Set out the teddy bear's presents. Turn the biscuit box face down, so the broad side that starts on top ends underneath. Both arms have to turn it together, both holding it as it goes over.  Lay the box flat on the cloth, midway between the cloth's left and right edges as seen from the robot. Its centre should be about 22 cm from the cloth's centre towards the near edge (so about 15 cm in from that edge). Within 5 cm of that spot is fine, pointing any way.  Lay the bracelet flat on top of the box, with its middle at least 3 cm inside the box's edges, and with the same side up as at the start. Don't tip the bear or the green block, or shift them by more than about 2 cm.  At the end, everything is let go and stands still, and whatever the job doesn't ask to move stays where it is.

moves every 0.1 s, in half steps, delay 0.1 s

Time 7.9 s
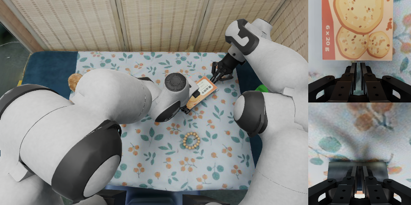C566 R576710369454581463562500422007e579608287 L532708334517598514561500421007e462571267

R468492467498498499500 L532500530
R468492467 L530500529503500495500
R466482466495496502500 L529490527
R464472465495496502500 L529480527
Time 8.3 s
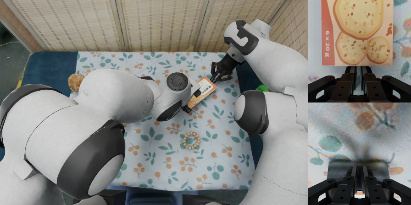C566 R575710369455582465562501422007e578606286 L533709334517597514561501421007e463572267

R464450465493496501500 L529456527
R463428463493496501500 L529432527
R461414462493496501500 L529414527
R461410457490496502500 L529398522
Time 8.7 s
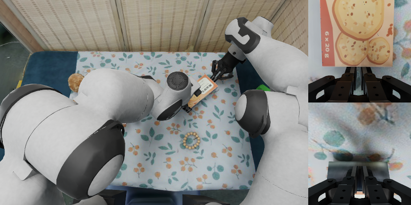C566 R575706370455582466562502422007e578604285 L533707335517597515561501421007e463571267

R461432454490498502500 L528408519501500494500
R463458451488498501500 L528426515501500494500
R462482448487498500500 L528446515502500492500
R462494448486498502500 L528458515500500491500
